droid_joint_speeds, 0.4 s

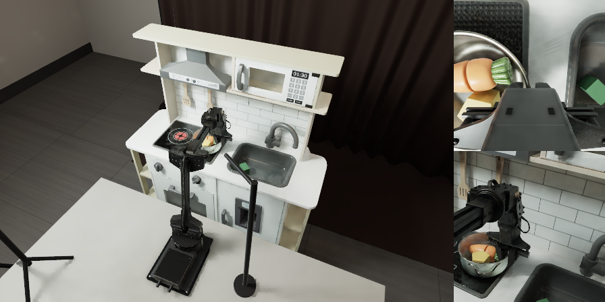R joints 6 12 -6 -2 75 7, 366 31 49, 15 -1 -99, -3 -100 1, 12. Camera -436 -312 818, 68 27 -68, 37 -93 0

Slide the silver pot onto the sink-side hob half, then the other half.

[0.20, 0.09, -0.12, -0.03, 0.09, 0.16, 0.77]
